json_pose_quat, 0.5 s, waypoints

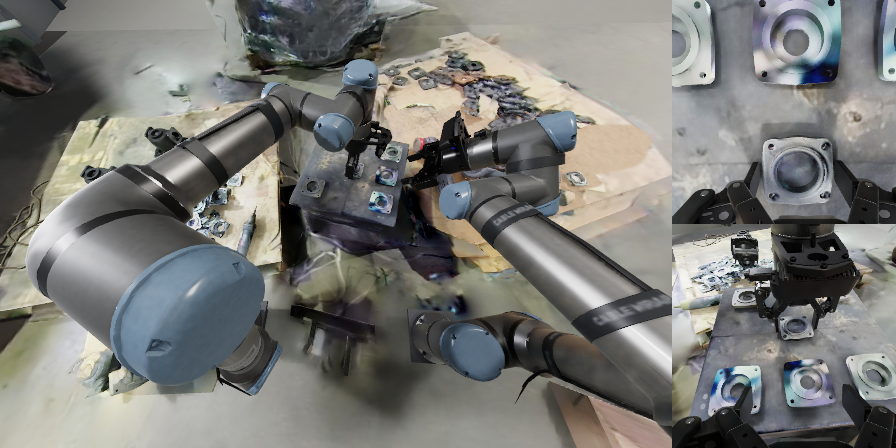R 477 -199 87, 23 70 -67, 95 -31 0, 87. L 540 -46 7, 0 0 -100, -98 22 0, 76. Camera 96 -23 567, 38 5 -93, 5 -100 -3
{"right": {"position": [0.477, -0.199, 0.087], "rotation": [0.238, -0.739, -0.538, -0.328], "gripper": 0.087}, "left": {"position": [0.540, -0.046, 0.007], "rotation": [0.001, 0.624, -0.781, 0.001], "gripper": 0.076}}

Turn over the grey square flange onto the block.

{"left": {"position": [0.540, -0.045, 0.091], "gripper": 0.088}}
